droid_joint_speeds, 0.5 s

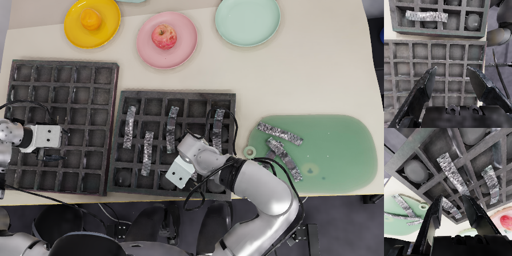R joints -94 -62 85 -20 2 14 71, 257 -97 77, 5 5 -100, 60 80 7, 37. L joints -79 85 -68 21 -26 0 -88, 276 254 126, -1 -34 -94, -100 0 1, 58. Camera 147 -203 867, 22 16 -96, 2 -99 -16

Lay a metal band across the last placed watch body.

[0.11, -0.31, 0.00, 0.32, 0.10, -0.16, -0.01, 0.55, 0.00, 0.00, 0.00, 0.00, 0.00, 0.00, 0.00, 0.29]
